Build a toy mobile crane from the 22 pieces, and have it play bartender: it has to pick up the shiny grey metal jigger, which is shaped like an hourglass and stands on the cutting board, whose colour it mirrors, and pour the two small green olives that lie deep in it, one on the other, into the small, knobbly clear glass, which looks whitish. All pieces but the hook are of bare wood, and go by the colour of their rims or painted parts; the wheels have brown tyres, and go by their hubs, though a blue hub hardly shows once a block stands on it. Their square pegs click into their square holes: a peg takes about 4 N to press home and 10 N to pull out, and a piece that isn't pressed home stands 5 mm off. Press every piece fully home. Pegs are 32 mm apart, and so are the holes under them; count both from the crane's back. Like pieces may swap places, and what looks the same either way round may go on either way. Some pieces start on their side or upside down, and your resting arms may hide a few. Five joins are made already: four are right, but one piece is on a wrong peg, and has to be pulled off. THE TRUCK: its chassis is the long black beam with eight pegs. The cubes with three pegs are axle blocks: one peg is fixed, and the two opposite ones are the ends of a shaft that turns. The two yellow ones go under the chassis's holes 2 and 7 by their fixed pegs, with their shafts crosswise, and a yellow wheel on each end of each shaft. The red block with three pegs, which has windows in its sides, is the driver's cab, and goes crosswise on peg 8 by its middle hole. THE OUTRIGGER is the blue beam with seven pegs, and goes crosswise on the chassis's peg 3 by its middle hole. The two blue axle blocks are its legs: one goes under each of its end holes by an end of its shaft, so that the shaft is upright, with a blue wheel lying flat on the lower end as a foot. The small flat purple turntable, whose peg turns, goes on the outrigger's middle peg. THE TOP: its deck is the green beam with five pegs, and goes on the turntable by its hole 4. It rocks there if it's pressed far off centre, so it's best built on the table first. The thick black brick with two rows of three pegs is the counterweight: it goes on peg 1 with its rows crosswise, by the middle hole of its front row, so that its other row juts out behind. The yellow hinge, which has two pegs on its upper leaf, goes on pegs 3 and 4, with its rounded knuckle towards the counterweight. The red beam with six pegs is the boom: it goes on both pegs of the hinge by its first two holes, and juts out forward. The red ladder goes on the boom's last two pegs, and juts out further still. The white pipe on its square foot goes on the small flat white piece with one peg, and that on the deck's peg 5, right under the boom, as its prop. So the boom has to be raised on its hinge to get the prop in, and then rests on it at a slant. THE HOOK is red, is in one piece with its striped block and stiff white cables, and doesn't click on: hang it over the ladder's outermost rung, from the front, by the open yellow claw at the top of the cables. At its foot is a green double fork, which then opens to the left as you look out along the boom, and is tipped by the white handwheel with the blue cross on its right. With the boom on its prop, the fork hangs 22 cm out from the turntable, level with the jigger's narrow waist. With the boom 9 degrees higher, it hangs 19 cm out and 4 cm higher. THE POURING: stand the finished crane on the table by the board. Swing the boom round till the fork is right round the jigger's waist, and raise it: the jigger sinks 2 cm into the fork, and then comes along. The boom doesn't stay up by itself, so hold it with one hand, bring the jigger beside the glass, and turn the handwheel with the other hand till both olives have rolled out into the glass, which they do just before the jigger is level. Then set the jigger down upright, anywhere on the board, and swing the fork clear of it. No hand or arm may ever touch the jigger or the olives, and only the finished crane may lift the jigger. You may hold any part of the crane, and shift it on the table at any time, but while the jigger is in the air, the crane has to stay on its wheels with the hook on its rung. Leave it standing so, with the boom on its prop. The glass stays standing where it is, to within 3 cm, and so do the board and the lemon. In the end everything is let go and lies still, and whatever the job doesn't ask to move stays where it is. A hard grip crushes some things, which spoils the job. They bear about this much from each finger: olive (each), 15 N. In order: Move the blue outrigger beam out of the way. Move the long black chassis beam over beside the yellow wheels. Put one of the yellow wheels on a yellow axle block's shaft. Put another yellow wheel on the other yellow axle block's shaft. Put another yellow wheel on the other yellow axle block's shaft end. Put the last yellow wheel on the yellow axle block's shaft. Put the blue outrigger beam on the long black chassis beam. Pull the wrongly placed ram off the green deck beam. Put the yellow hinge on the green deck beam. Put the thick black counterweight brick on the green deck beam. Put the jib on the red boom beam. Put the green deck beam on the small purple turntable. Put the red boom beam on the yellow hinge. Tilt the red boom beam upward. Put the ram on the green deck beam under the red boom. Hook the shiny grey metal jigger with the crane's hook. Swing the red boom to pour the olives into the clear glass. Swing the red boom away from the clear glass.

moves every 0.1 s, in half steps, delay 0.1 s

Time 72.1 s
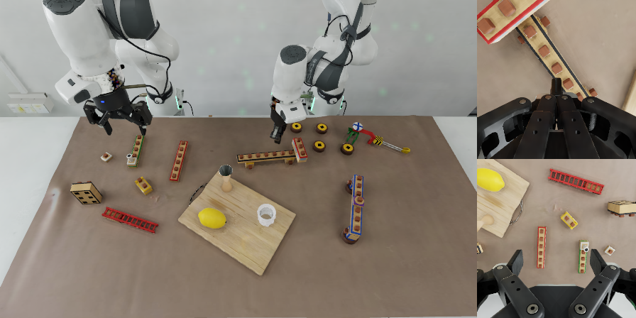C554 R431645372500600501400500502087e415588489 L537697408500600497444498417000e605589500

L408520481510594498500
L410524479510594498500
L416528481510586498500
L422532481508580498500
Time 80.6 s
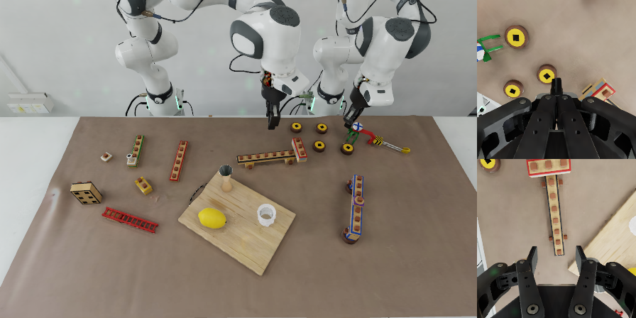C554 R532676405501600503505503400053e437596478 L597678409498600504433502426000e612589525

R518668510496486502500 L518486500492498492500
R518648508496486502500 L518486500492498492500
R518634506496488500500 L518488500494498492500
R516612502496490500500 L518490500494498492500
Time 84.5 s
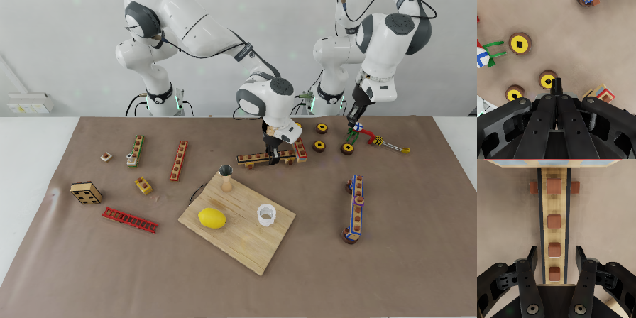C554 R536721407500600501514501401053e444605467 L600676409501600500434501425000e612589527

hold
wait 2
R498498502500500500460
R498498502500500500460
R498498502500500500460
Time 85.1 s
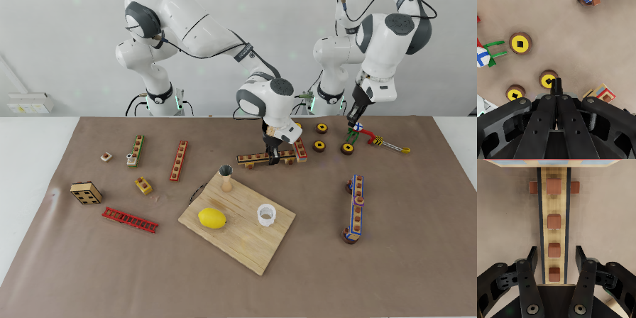C554 R536721407500600501514501401037e445605467 L600676409501600501434501425000e612589527

R498498502500500500463
R498498500500500500468
R498498500500500500468
R498498500500500500468
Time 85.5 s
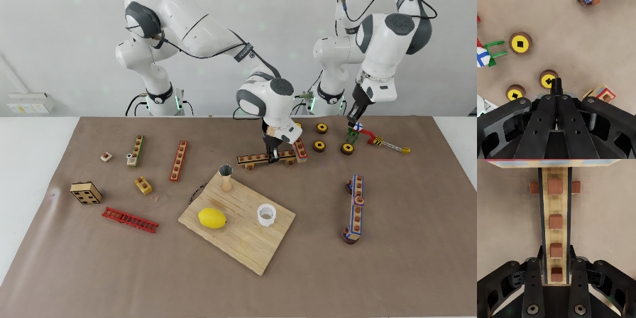C554 R536721407500600501514501401032e444605467 L600676409501600501434501425000e612589527

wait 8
R500484500
R500470500
R506448498500512492490
R510428496502522486490
R518422492508540474490
R524424490512554464490
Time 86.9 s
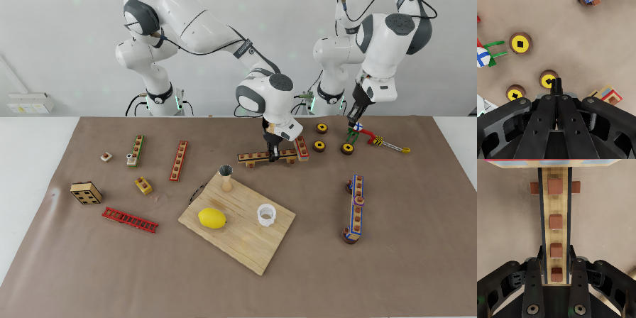C554 R537714405505600500505500400032e443603469 L600676409501600501434501425000e612589527

R528434488516564458490
R530444488520568454490
R532450492526570454490
R534450492530570454490
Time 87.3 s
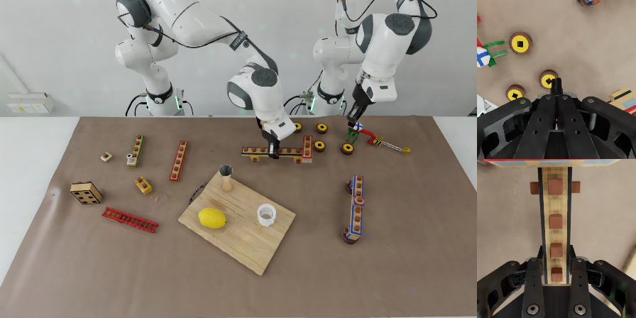C554 R542705401530595503468513406032e438600472 L600676409501600501434501425000e612589527

R536448492534568454490
R538444492536566454490
R540442490540564454490
R540442490544562454490
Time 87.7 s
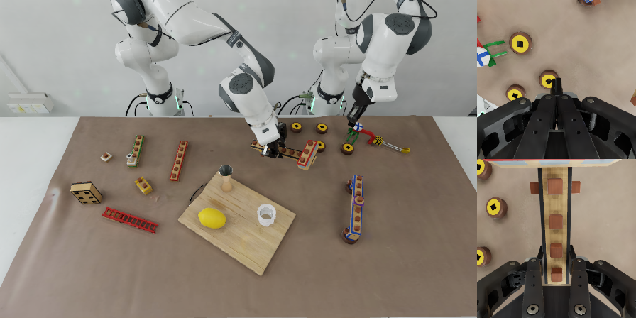C554 R546700399549587504446535423032e435599472 L600676409501600501434501425000e612589527

R540440488548560454490
R540440486550556454490
R540440486552550456490
R542442486552546456490
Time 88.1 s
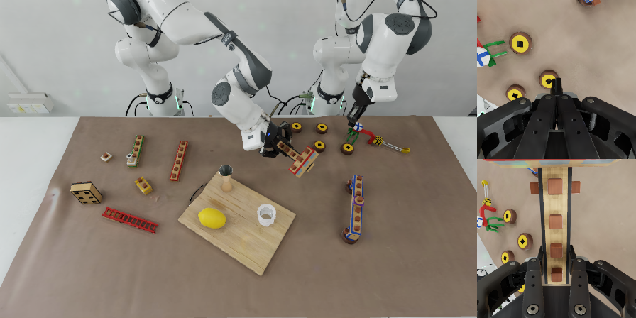C554 R549693397568573506437562453032e433598471 L600676409501600501434501425000e612589527

R542448486548540460490
R544452486546532462490
R544458488542526468490
R544460488538520470490
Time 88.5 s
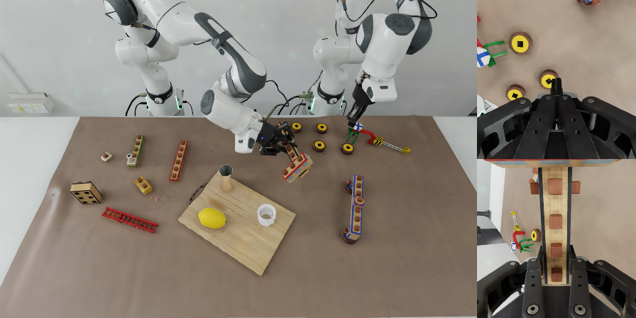C554 R551689395579561505441578480032e431598470 L600676409501600501434501425000e612589527

R542460488530514472490
R542460488524510474490
R538462488518504478490
R536464488512502480490
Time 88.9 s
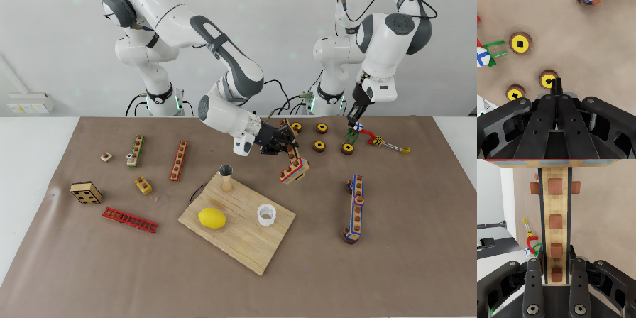C554 R552688395583556505444583493032e430599469 L600676409501600501434501425000e612589527

R536464488510500482490
R534466490508500484490
R534466490508500484490
R528474490506500486490
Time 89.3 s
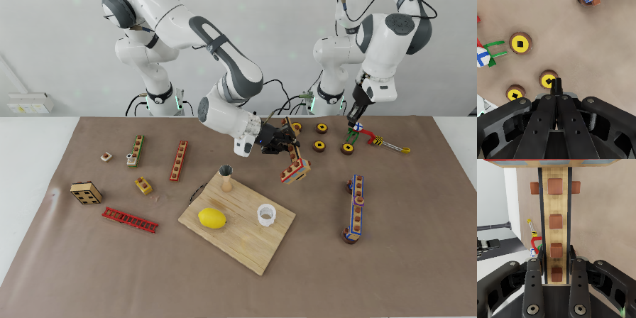C554 R555686395585553506447585496032e430599468 L600676409501600501434501425000e612589527

R518484490504500490490
R510494494
hold
hold
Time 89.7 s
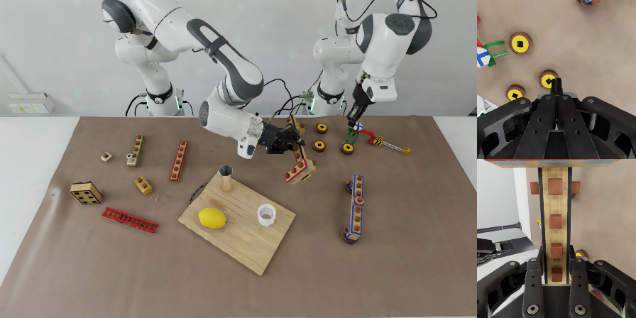C554 R557684393587549507451587499032e430601466 L600676409501600501434501425000e612589527

R498500506
R498500506
R496500504
R496500504
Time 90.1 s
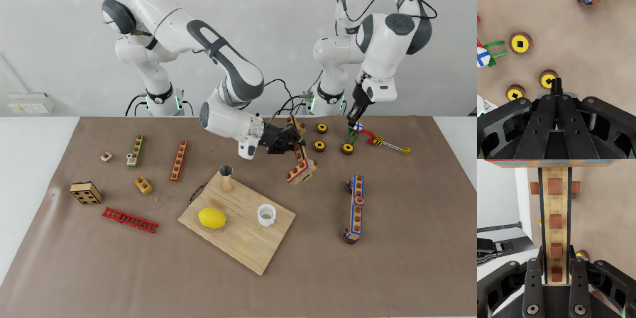C554 R558684393587548507452588497032e430601465 L600676409501600501434501425000e612589527

R496502502
R494502502
R496502502
R496502502
R496502504
R494502502
R496500502
R496500502
R496498502
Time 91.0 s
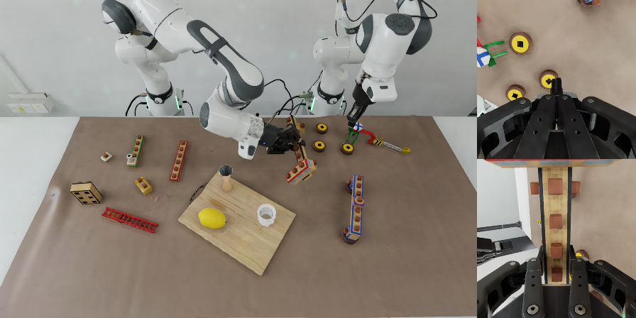C554 R557684393587549507452587497032e430601465 L600676409501600501434501425000e612589527

R496498502
R496498500
hold
hold
hold
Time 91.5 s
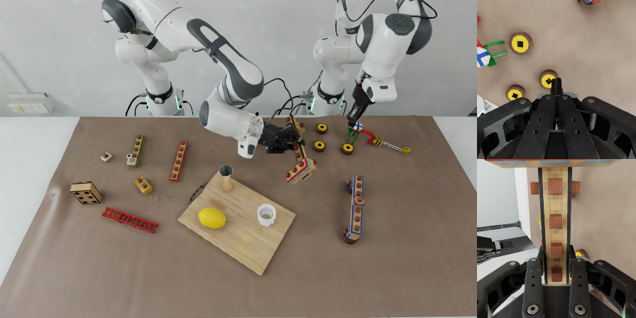C554 R557684394587549507451587497032e430600466 L600676409501600501434501425000e612589527

hold
hold
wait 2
L496512506500494500540
L492526512500488500540
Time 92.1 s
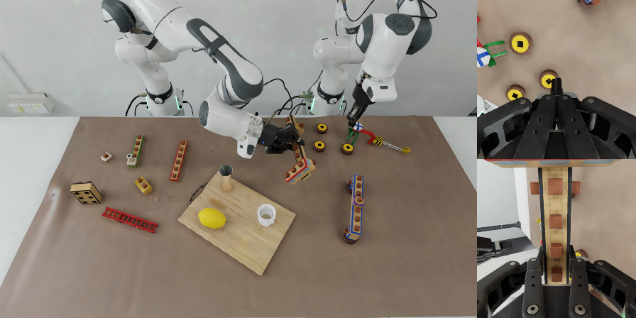C554 R557684393587549507451587497032e430600466 L600676409501600501434501425001e612589527

L482554524500474500540
L474578534500462500540
L462610544498448500540
L452630554496436500535
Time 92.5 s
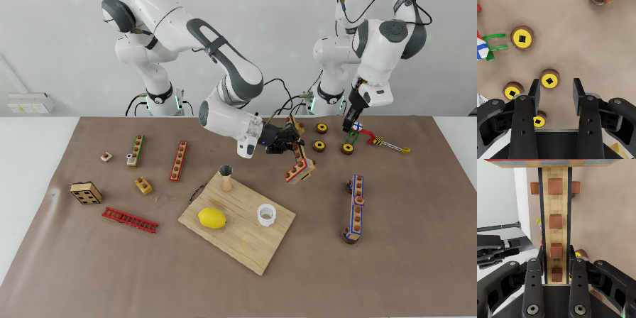C554 R557684393587549507451587497032e430600466 L598685413502600503445504417051e611589527

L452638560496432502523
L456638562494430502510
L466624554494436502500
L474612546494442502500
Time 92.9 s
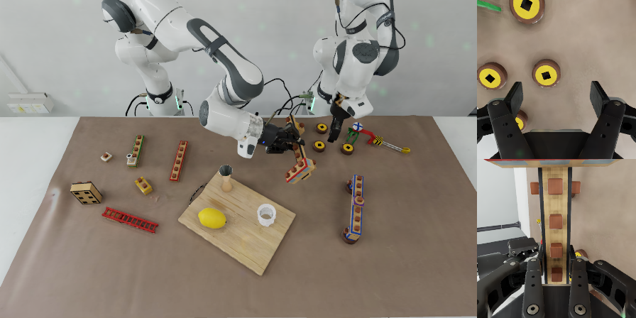C554 R557684394587549507451587497032e430600466 L590705421502600503473503404074e609589528

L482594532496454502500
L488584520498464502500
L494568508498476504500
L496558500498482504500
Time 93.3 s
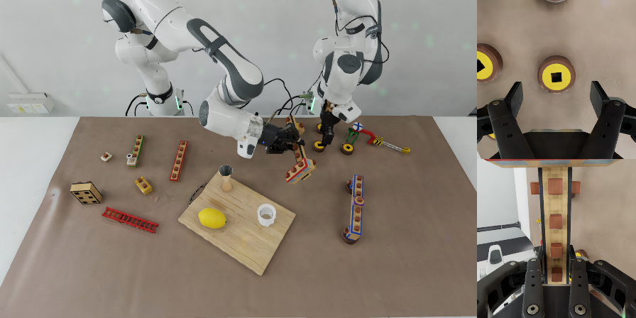C554 R557684393587549507451587497032e430600466 L588716426502600502488502401074e607589526

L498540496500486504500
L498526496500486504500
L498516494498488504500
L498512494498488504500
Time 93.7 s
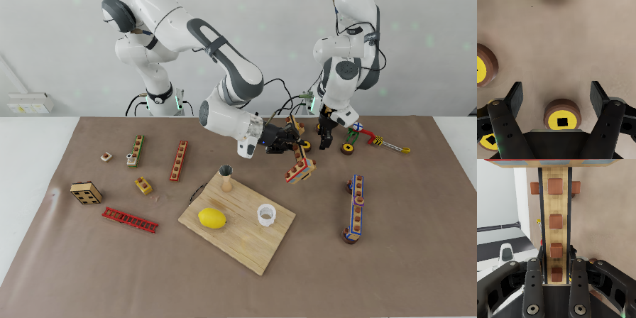C554 R557684394587549507451587497032e430600466 L588720427502600503489503401074e607589523

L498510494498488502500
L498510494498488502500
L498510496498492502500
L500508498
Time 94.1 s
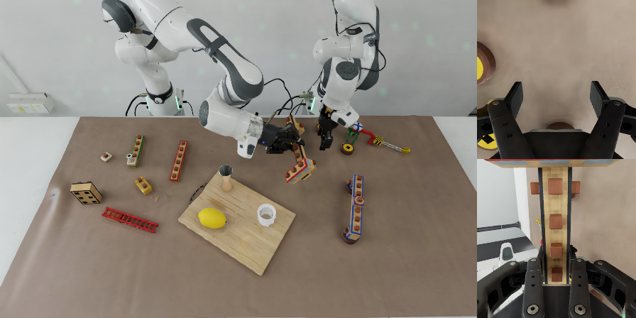C554 R557684394587549507451587497032e430600466 L588721426501600502493502400074e606589522

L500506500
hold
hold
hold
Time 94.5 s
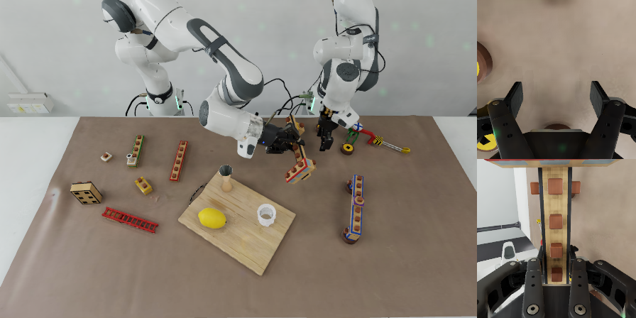C554 R557684394587549507451587497032e430600466 L588721426500600502494502400074e606589522

hold
L500486500
L500474500
L478466502498490508500
L456458504496480514500
L430458509496468522500
L410460513494460528500
L406466515494460530500
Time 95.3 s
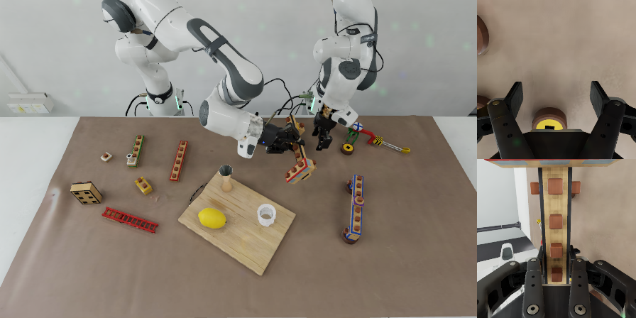C554 R557684393587549507451587497032e430600466 L579719425489599500509501400074e606589523

L410474513494462528500
L432494513496472520500
L450510512496480514500
L468518508498490508500
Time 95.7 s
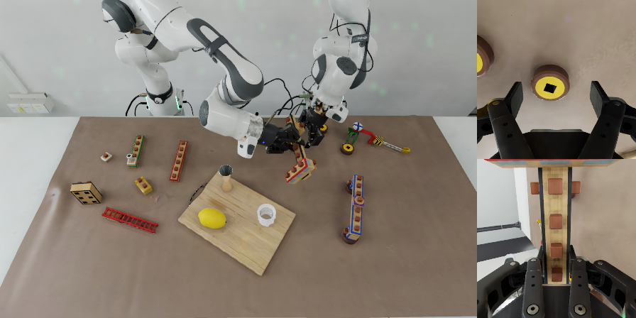C554 R557684393587549507451587497032e430600466 L567718426477597495527501404074e608589524

L478524506498496504500
L484518504
L486512502
L486506502
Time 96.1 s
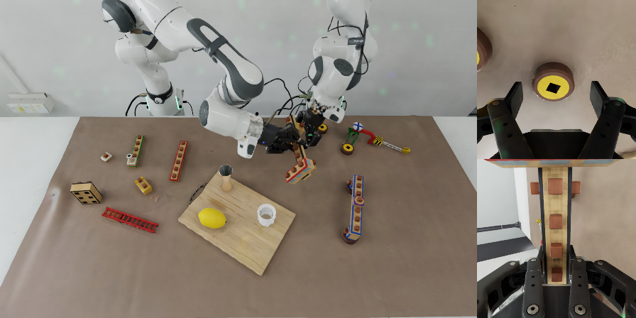C554 R557684393587549507451587497032e430600466 L566721426476597494529501404074e608589522

L486500502
L486498502
L486496502
L488496502
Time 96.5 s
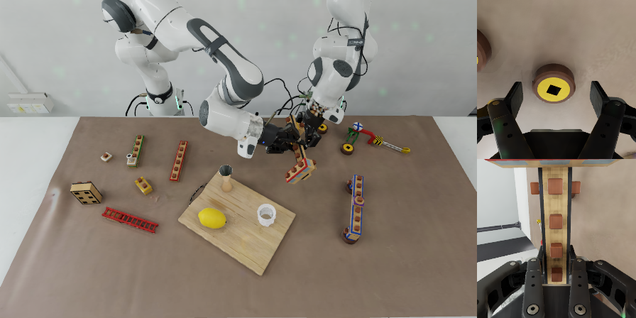C554 R557684393587549507451587497032e430600466 L565721427476597494529501404074e608588521

L492496500
L496498498
hold
hold
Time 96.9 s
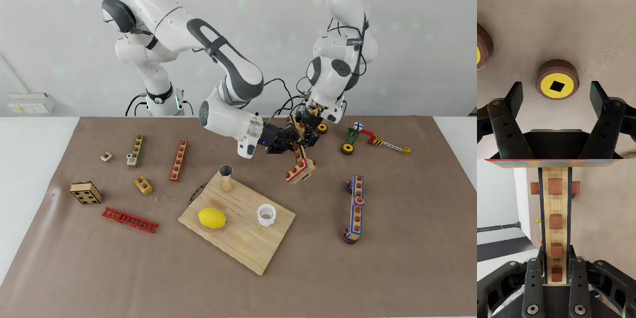C554 R557684393587549507451587497032e430600466 L564721427476597494528501404074e608588522

hold
hold
hold
hold
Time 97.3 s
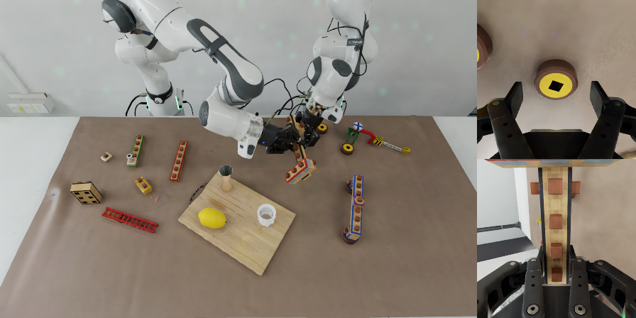C554 R557684393587549507451587497032e430600466 L564721427475597494528501404074e608588521

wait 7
L500508500
L498516500
L496522498500502500500
L494522498
L494522498
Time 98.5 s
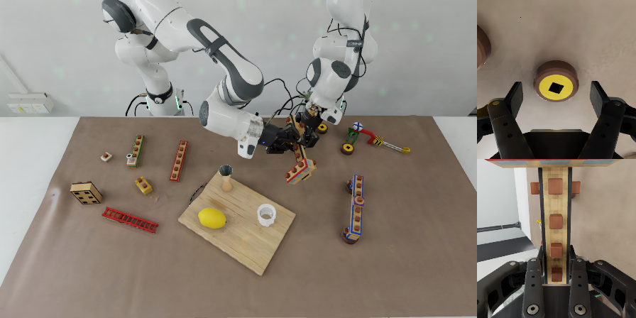C554 R557684393587549507451587497032e430600466 L564723427476597494529501404074e608588519

L492520496
L492520496
L492518496
L494514498
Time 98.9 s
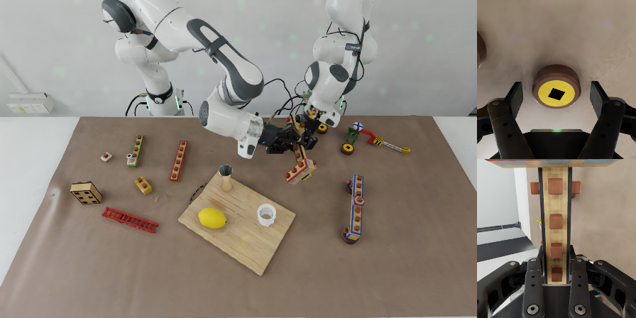C554 R557684393587549507451587497032e430600466 L563726427476597495529502404074e607588515

L496508498
L498502498
L498500496498506500500
L498498496498506500500
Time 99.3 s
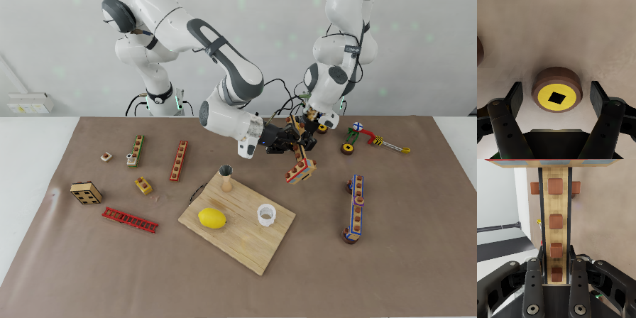C554 R557684393587549507451587497032e430600466 L563727427476597495529502404074e607588513

hold
L500500500498502500460
L502502500498502500460
L502502500500500500460
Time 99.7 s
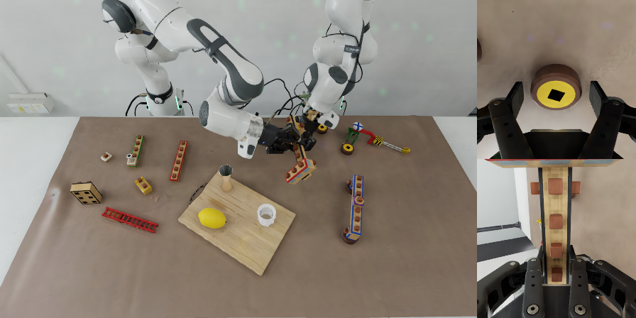C554 R557684393587549507451587497032e430600466 L562726426475597494527501404056e607588513

L504502500500500500460
L506502500500500500460
L506502500500500500460
L506502500500498500460
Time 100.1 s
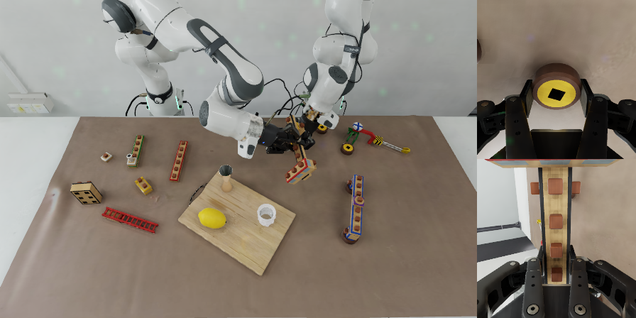C554 R557684393587549507451587497032e430600466 L562727426475597494527501404052e607588513

L506502500
L504502500
L504502502
L504502502
L504502502
L504502502
L504502502
L504502502
L504502502
L504502502
L504502502
L504502502
L502488502
L502472500
L506438506
L510406510500500502490
